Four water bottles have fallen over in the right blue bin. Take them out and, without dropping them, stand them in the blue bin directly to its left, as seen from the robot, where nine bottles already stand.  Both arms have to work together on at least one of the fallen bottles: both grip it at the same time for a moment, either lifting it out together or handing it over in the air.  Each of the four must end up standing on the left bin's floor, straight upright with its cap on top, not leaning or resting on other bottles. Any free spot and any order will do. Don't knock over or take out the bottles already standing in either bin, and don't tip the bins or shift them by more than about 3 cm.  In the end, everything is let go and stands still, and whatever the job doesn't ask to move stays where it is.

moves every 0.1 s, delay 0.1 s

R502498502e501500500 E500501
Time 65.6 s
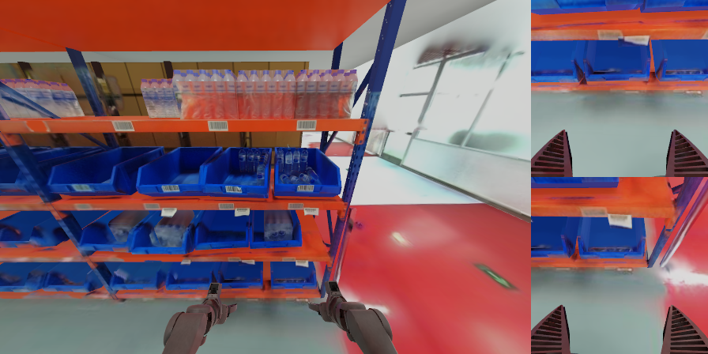C525 R567717352502586551600498499119e553613233 L448717351499586551600502500119e438613231 E500524

R508491508502501500500e505501500
R517481516505503500500e511501500
R527470525507504499500e517502501
R533459531509504499500e522502502
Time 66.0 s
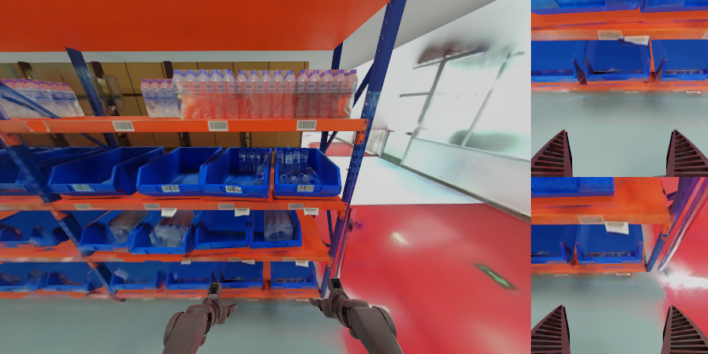C525 R571712356503584555600499497119e556614233 L448717351499586551600502500119e438613231 E500524

R536449536511504499500e527501502
R537437541513505499500e531500503
R536427542514504499500e534499504
R532417542515503499500e537497505
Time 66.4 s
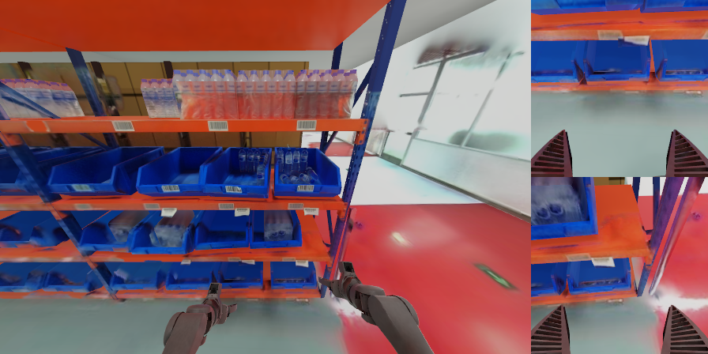C525 R583692370507575566599500490119e567614233 L448717351499586551600502500119e438613231 E500524

R525410540515502499500e540495505
R517405536515500499500e541492506
R508402531515498499500e542490507
R496402524514496500500e542487507
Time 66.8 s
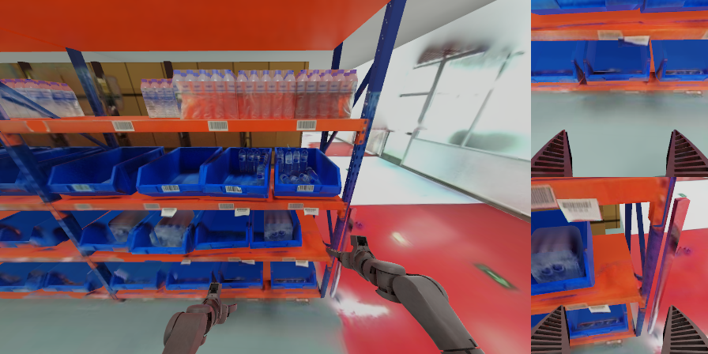C525 R591657384507560579599503488119e582611235 L448717351499586551600502500119e438613231 E500524

R485406516512494500500e541485508
R476411508511493499500e539482509
R468419501509492498500e537481509
R463428494507491498500e535479509
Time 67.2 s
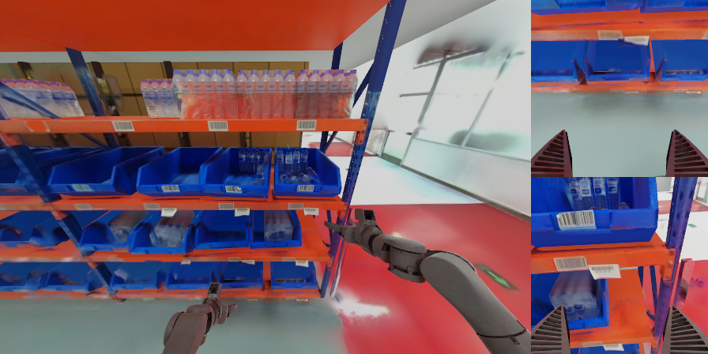C525 R583622389500547588600506497119e597605238 L448717351499586551600502500119e438613231 E500524

R460438488506490498500e532478509
R458449482504490497500e529478508
R459461478502491497500e525479508
R463470477501491497500e521480507
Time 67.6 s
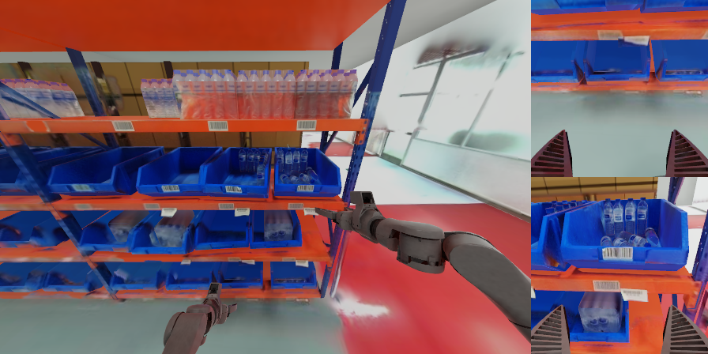C525 R567599383488542590599504511119e609598241 L448717351499586551600502500119e438613231 E500524

R468476479501492497500e518483506
R474484482500494497500e514485505
R481490486500496497500e510489504
R490492492501497498500e506493502
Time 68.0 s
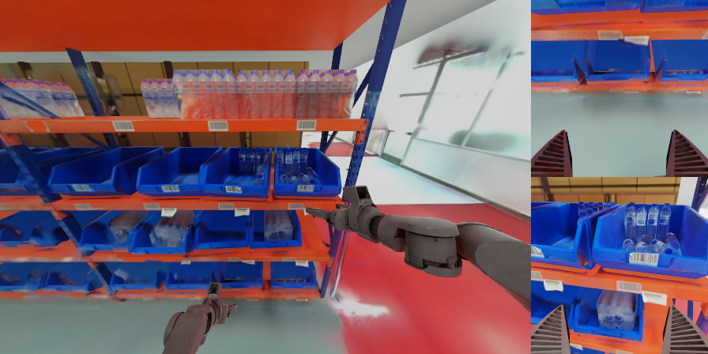C525 R554592375481543588598501521119e615591243 L448717351499586551600502500119e438613231 E500524

R496496497e502497500
hold
hold
hold
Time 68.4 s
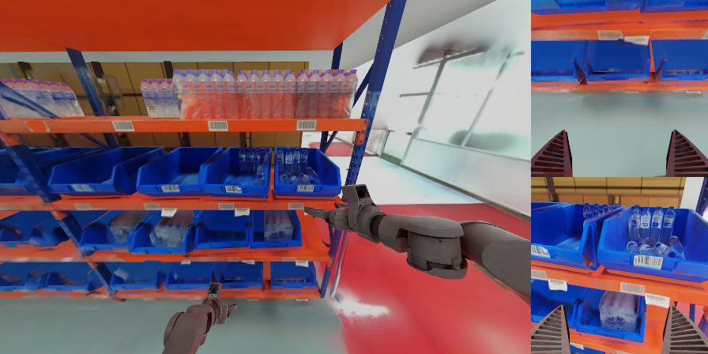C525 R553590373480542588597500522119e616590244 L448717351499586551600502500119e437613231 E500524

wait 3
L495498501501499500500e498500499
L482489505503497499500e492498495
L464475511506495499500e483495489
L448459518510494499500e474492484
L437442522514494500500e468488479
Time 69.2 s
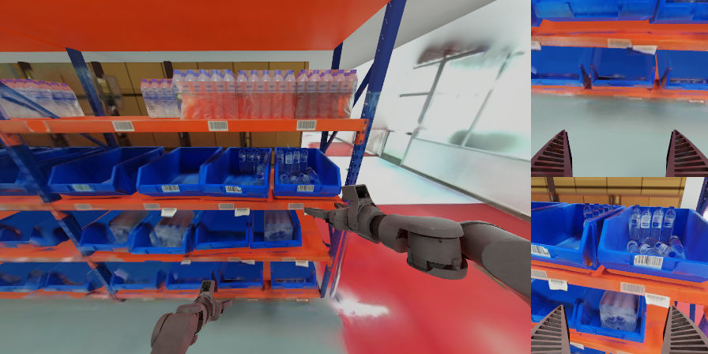C525 R553590373480542588597500522119e617590244 L439711354498583556600499505119e433611228 E500524

L432423525517494500500e463483475
L437404527519496501500e459478474
L449387528521500502500e456472475
L468373526522504502500e456467476
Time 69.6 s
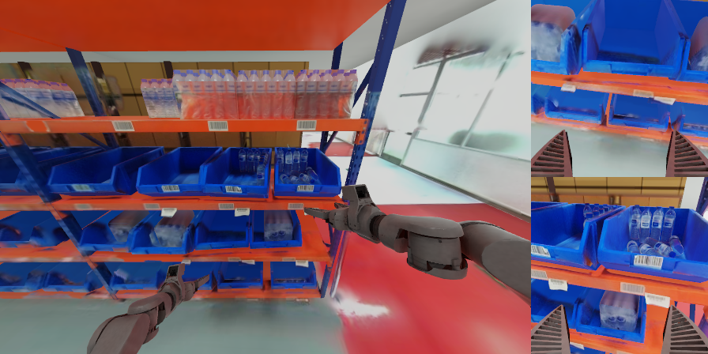C525 R553590373480542588597500522119e617590244 L414677364494567574599496512119e419604219 E500524

L491365522521508502500e457464479
L518365515520512503500e460461483
L542373507519515503500e464460486
L562387497516518502500e468460489
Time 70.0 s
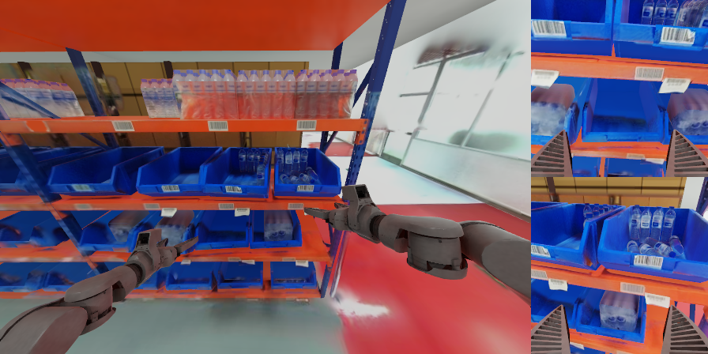C525 R553590373480542588597500522119e617590244 L413624372502543590600495500119e403591211 E500524

L573405489512519502500e472462494
L576425482509518502500e477466497
L569444479507516501500e482472498
L555462481505513500500e487479499
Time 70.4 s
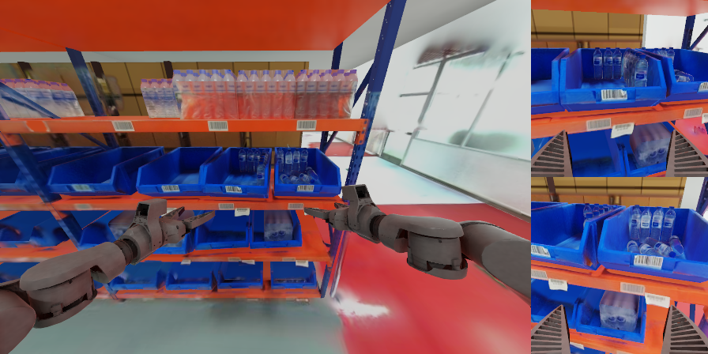C525 R553590373480542588597500523119e617590244 L440588368524527593597499475119e392577209 E500524

L534479487502508500500e492487500
L515492494501503500500e497494501
L503498499
hold
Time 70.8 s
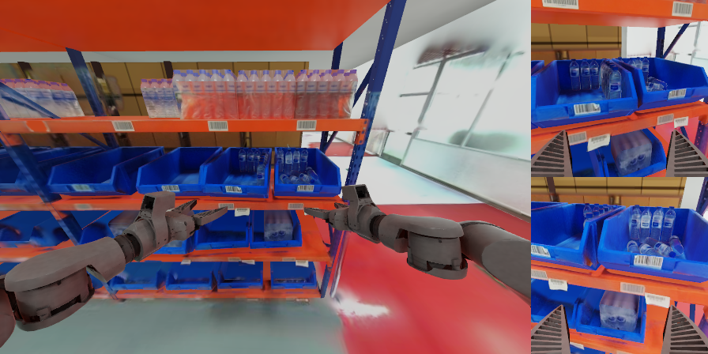C525 R553590373480542588597500522119e617590244 L452580363533525591594500466119e389572208 E500524

hold
hold
hold
hold
hold
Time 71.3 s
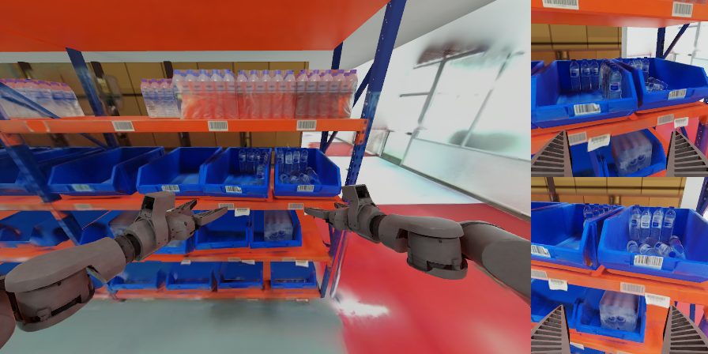C525 R553590373480542588597500522119e617590244 L452580363533524591594500466119e389572209 E500524

hold
B505500499
B510499499
B515499500
B519499499
B521498499
B522498499
B522498500
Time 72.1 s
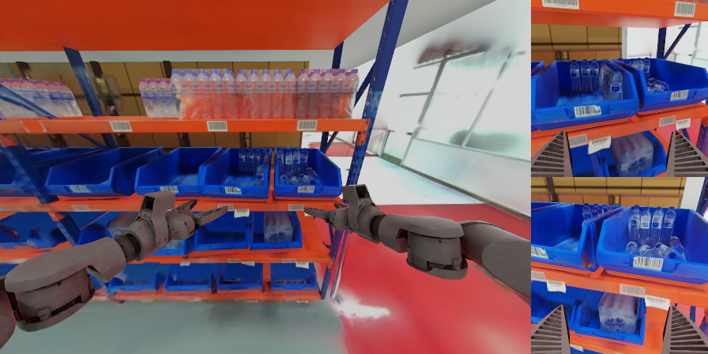C524 R554589376479542588597500523119e619589247 L453578365532524591594500467119e392570210 E500524

B522497500
B522497500
B522497500
B522497499
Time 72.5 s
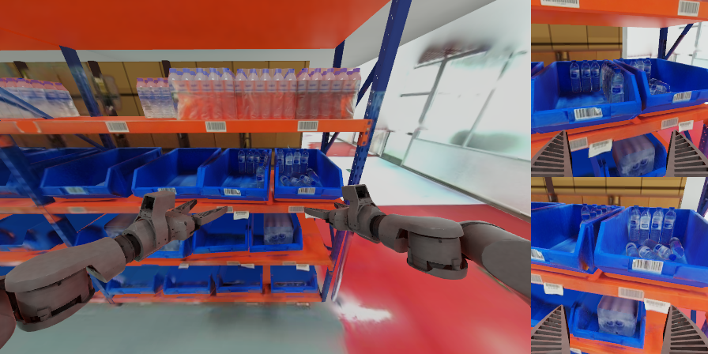C525 R551590374479542588597500524119e616590245 L450580363532524592594500467119e389572208 E500524

B522497499
B522497500
B522497500
B522497500
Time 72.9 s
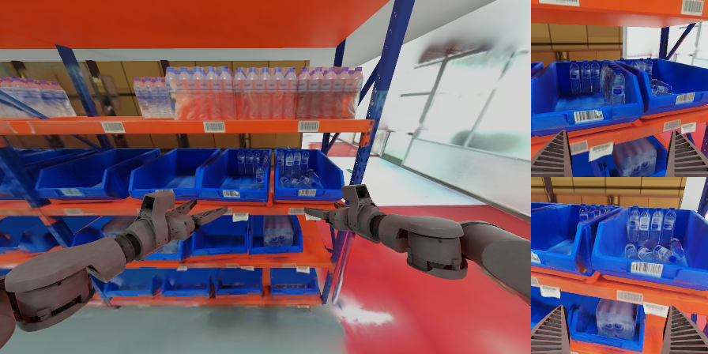C524 R551587375479542588597500523119e615587246 L449576365533524591594500466119e388568210 E500524

B522497500
B522497500
B522497499
B522497500
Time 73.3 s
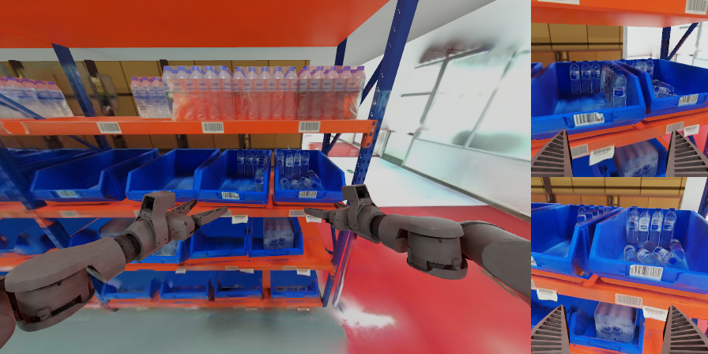C525 R555589375479542588597500523119e619589246 L454579365533524591594500466119e392571210 E500524

B522497500
B522497500
B522497500
B522497499
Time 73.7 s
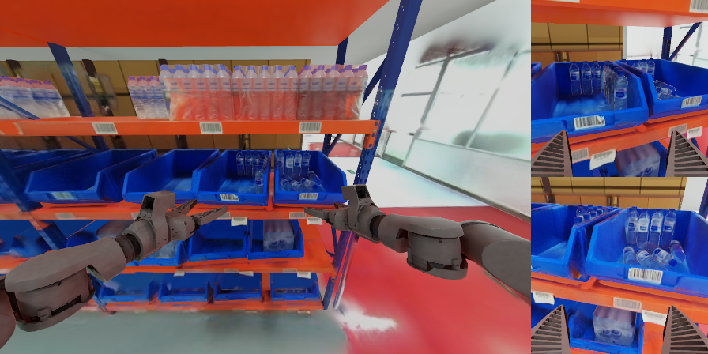C525 R553589374479542588597500523119e617589244 L452579364533524591594500466119e390571208 E500524

B522497499
B522497500
B523497500
B523497500
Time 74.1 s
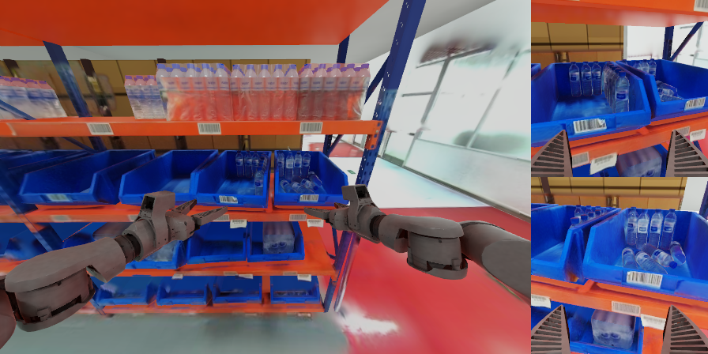C524 R552589375479542588597500523119e616589246 L451579365532524591594500467119e389571209 E500524

B523496500
B522496499
B522496500
B522497500
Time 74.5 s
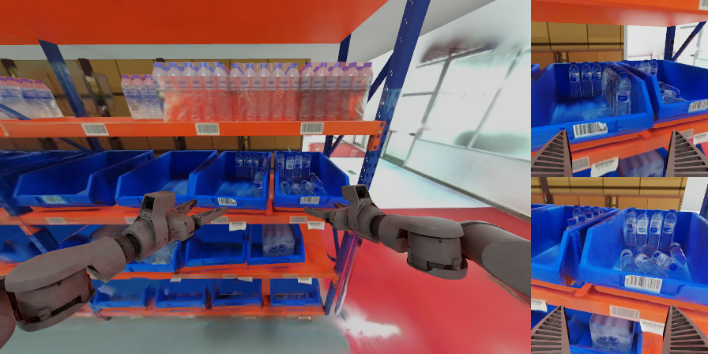C524 R551588376479542588597500523119e615588247 L450578366532524591594500467119e389570210 E500524

B522497500
B522497500
B522497500
B522497500
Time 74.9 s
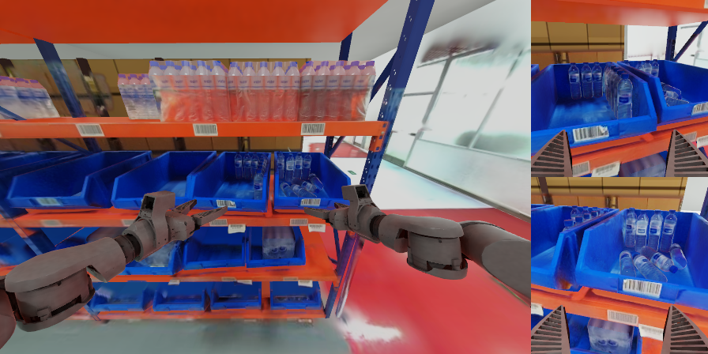C524 R551589373480542588597500522119e615589244 L450579363533524591594500466119e388571208 E500524

B522497499
B522497499
B522497500
B522497500
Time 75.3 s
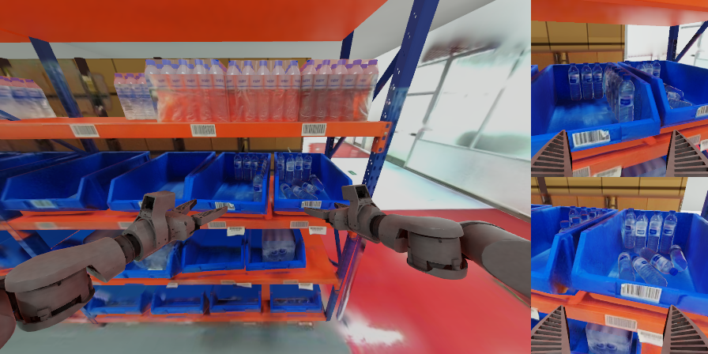C524 R552592373480542588597500523119e616592244 L451581364533524591594500466119e389573208 E500524

B522497500
B522497500
B522497499
B522497499
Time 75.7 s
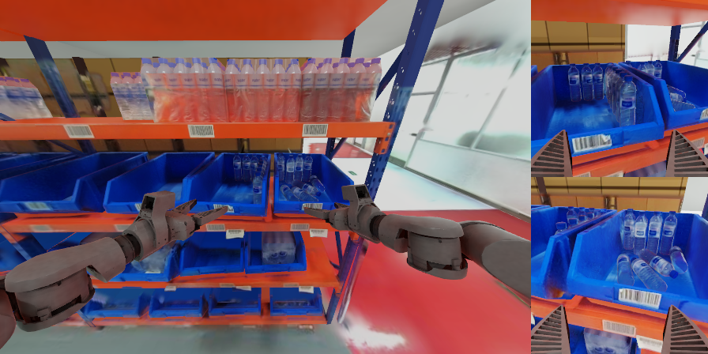C524 R553588375480542588597500523119e617587245 L452577365533524591594500466119e390569210 E500524

B522497500
B522497500
B522497500
B522497500
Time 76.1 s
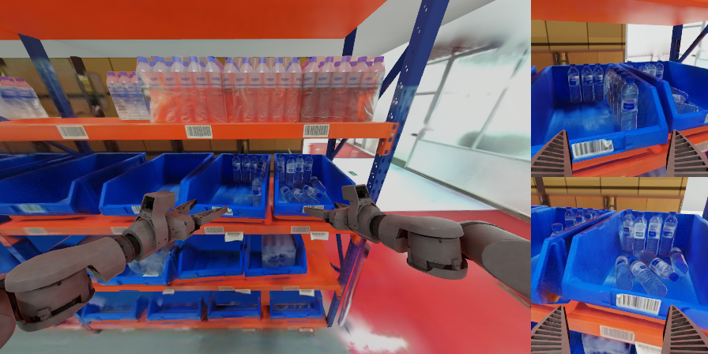C525 R552589374479542588597500523119e616589244 L451579363533524591594500466119e389571208 E500524

B522497500
B522497500
B522496500
B522496499
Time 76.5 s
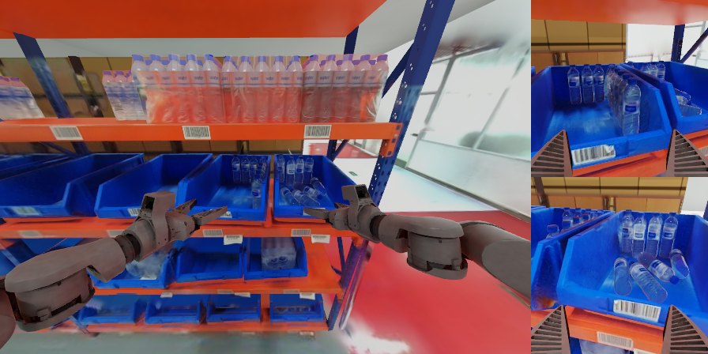C524 R553590373479542588597500523119e618590244 L452579363532524592594500467119e391571207 E500524

B522496500
B522497500
B522497500
B523497500
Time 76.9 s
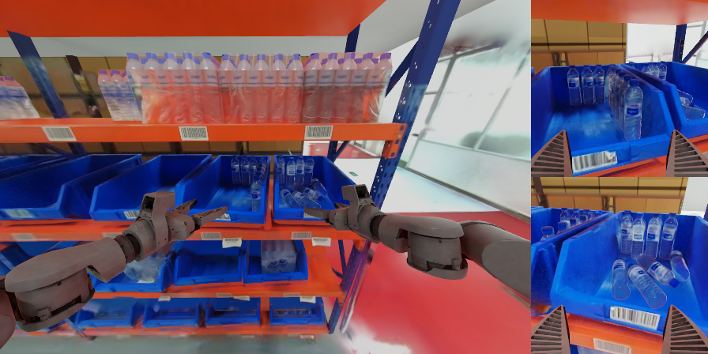C525 R552591377479542588597500524119e618591248 L451581366532524592594500467119e391573210 E500524

B523497499
B523497499
B522497500
B522497500
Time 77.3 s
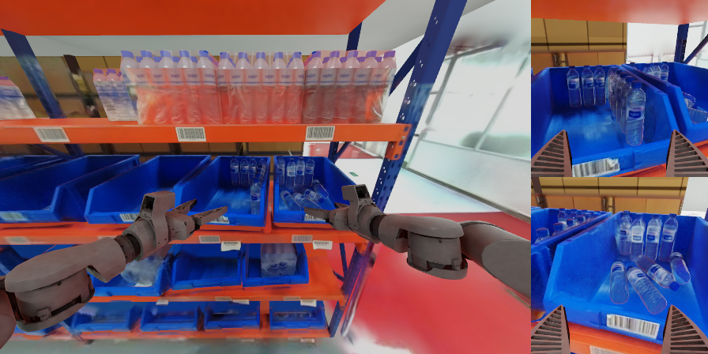C525 R554590375479542588597500523119e618590246 L453580365533524591594500466119e391572209 E500524

B522497500
B522497500
B522497499
B522497500
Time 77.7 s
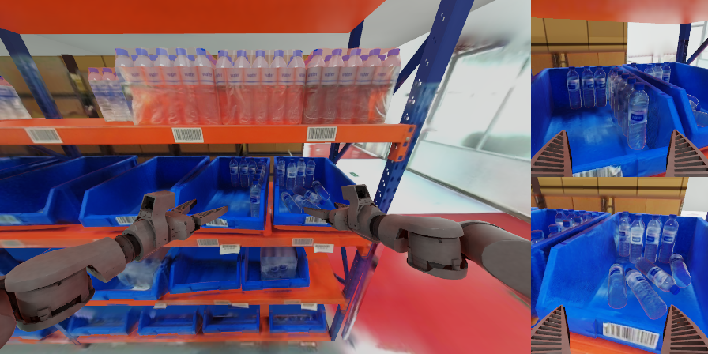C524 R554586376479542588597500523119e619586247 L453576366532524591594500467119e392568210 E500524

B522497500
B522497500
B522497500
B522497499
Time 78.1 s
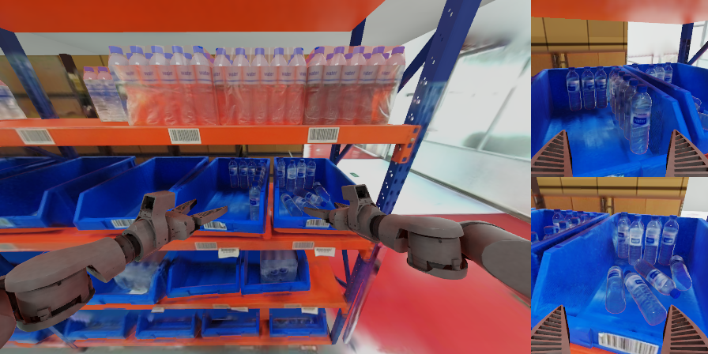C524 R553586378480542588598500522119e617586248 L452576369533524591594500466119e389568214 E500524

B522497499
B522497500
B522497500
B522497499
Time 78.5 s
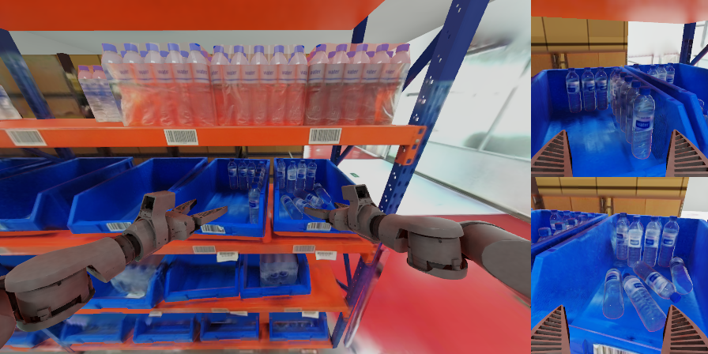C524 R554591371479542588597500523119e618591241 L453581360533524591594500466119e392573205 E500524

B522496500
B522496500
B522496499
B522497500
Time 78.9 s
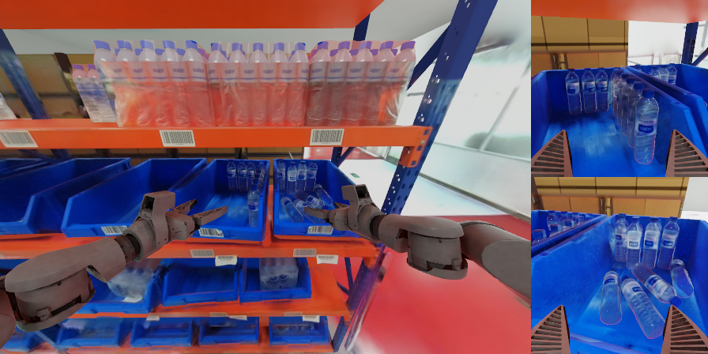C525 R553591373479542588597500523119e618591244 L452581363532524591594500467119e391573207 E500524

B522497500
B522497499
B522497499
B522497500
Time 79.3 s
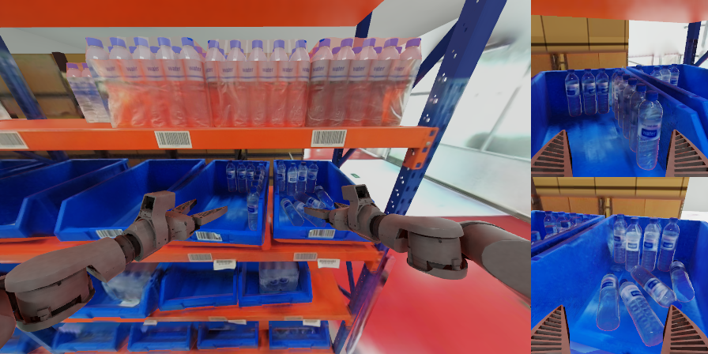C524 R553587374479542588597500523119e617587244 L452577363533524591594500467119e391569208 E500524

B522497500
B522497500
B523497500
B523497500
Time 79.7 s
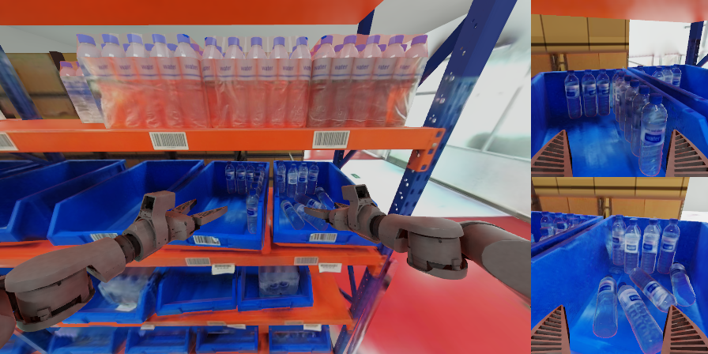C524 R552588376479542588597500523119e617588247 L451578365532524591594500467119e390570210 E500524

B523497500
B522497500
B517497500
B512497500
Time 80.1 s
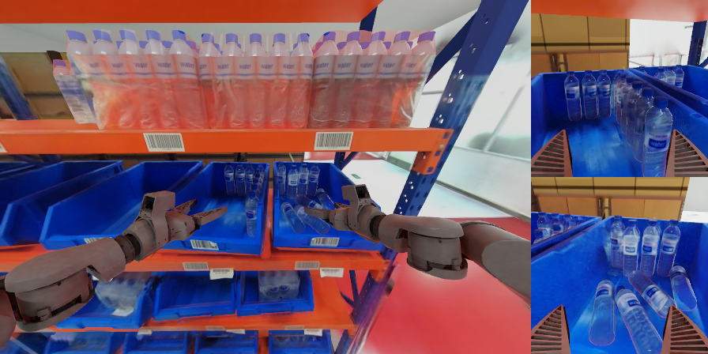C524 R554586374479542588597500523119e618586244 L453575364533524591594500467119e391567208 E500524

B507498500
hold
hold
hold
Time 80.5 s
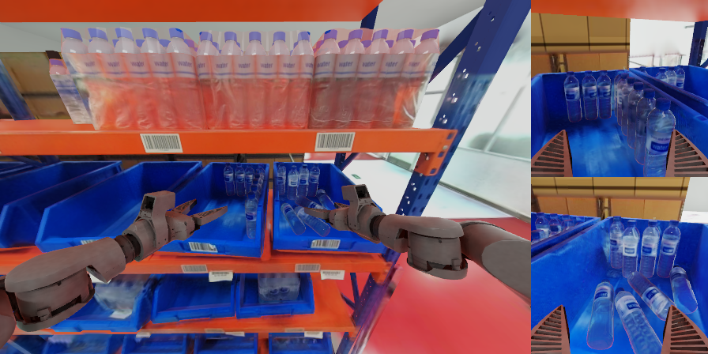C524 R552586372479542588597500523119e616586243 L451575362533524591594500466119e389567206 E500524

hold
R498501503e500500504
R495505512499497500500e499500512
R491509525499494500500e498500522
R489515535498492498500e498498532
R489520540496490497500e498495540
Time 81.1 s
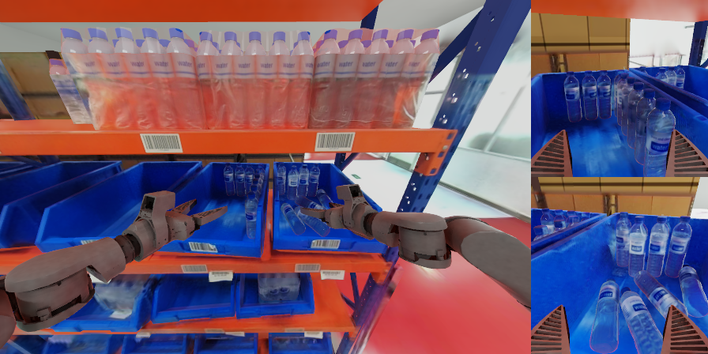C524 R548590377474544586596500529119e616585248 L451575362533524591594500466119e389567206 E500524

R493522544495490496500e498491545
R500525545494490494500e498487545
R507526542493491493500e499483544
R517525537493493492500e500480540
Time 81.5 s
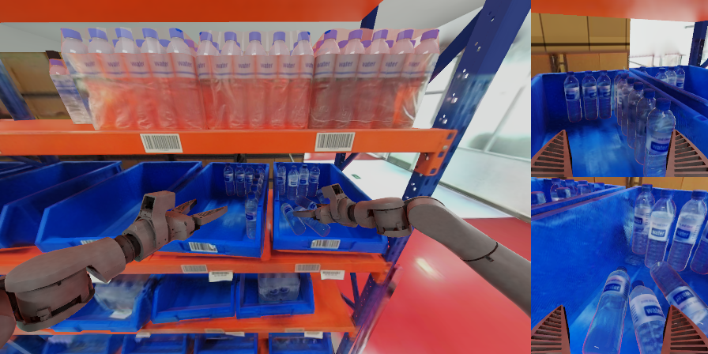C524 R544604392464555576590499544119e615582263 L451575362533524591594500466119e389567206 E500524

R524522531493494492500e500479535
R527517525493496493500e501480529
R525511519494499495500e501483522
R518503513497500497500e501489514
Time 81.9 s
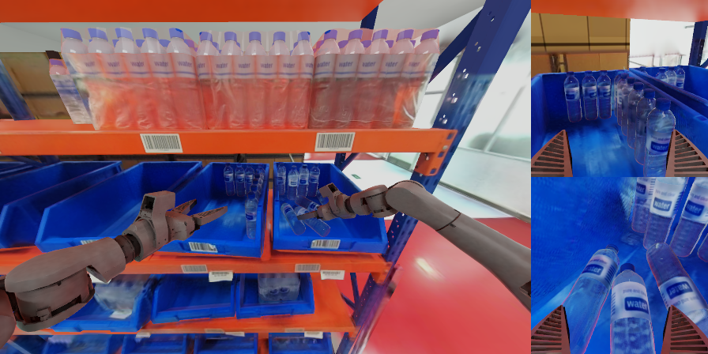C524 R552616401464566566586495551119e615576275 L451575362533524591594500466119e389567206 E500524

R509498507e500495506
R503498502
hold
hold
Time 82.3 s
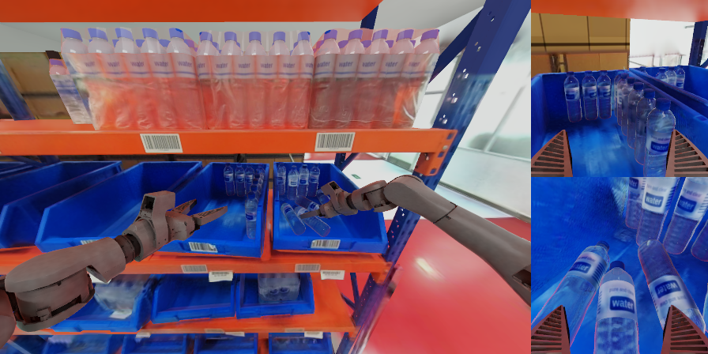C524 R555616404465568565586495551119e615574278 L451575362533524591594500466119e389567206 E500524

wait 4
R500506502499500500462
R499512503499500500462
R498513505500500500480
R496512506500500500505
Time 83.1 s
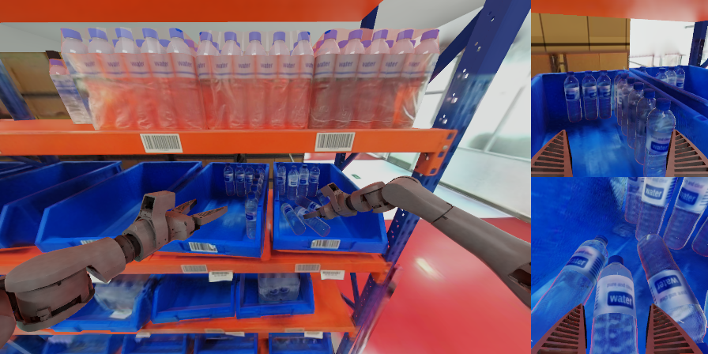C524 R556619404466569564586495551078e614574279 L451575362533524591594500466119e389567206 E500524

R496513505
R496511506
R497512506
R497513506500500500500
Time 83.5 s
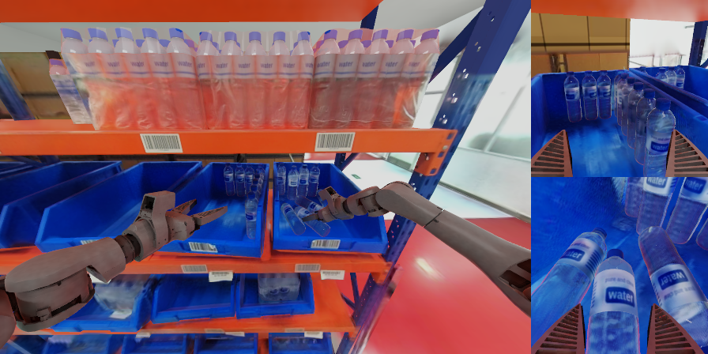C524 R555625406467570564586494551080e613576279 L451575362533524591594500466119e389567206 E500524

R496512506
R496511506499500501500
R497505504500500501460
R499500503501500500460
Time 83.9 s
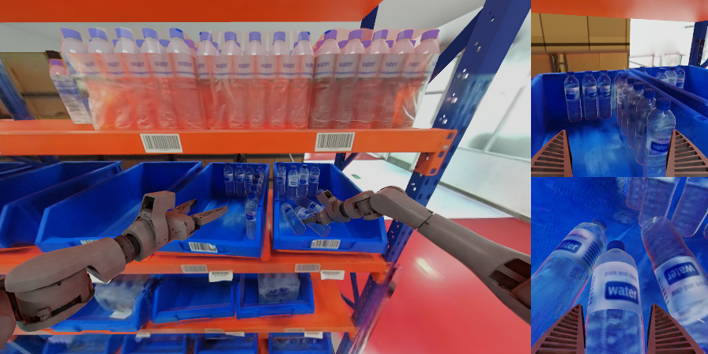C524 R554630407466570562586495551073e611577280 L451575362533524591594500466119e389567206 E500524

R500498503501500500460
R499498502501500500460
R499498502501500500460
R499492504502503502490
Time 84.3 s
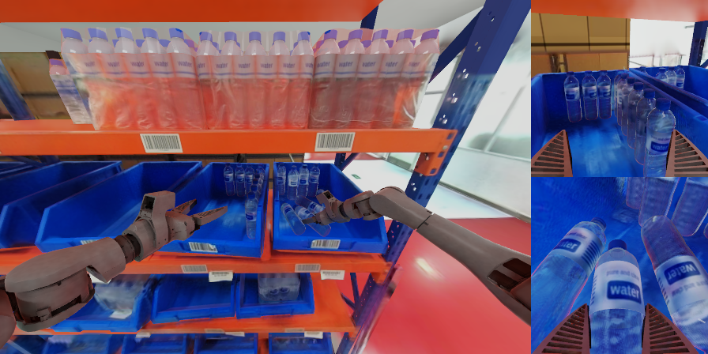C524 R554631408466570563586495551066e611578280 L451575362533524591594500466119e389567206 E500524

R499487506503505503490
R497490504503504502490
R496491502503504502490
R496487503503505503490
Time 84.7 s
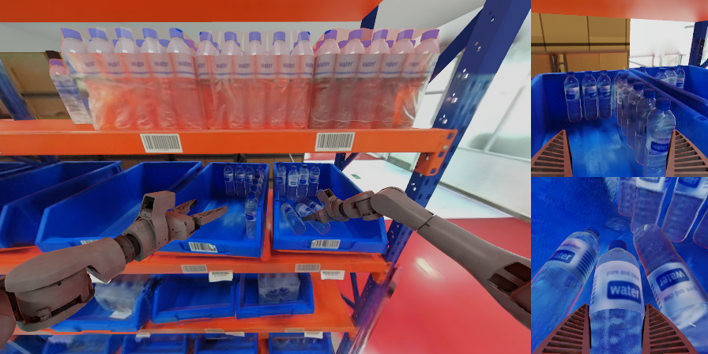C524 R555627410469568567588495546065e610579279 L451575362533524591594500466119e389567206 E500524

R497489503502504503490
R497490503502504503490
R498487504503506503490
R498485504504506503490
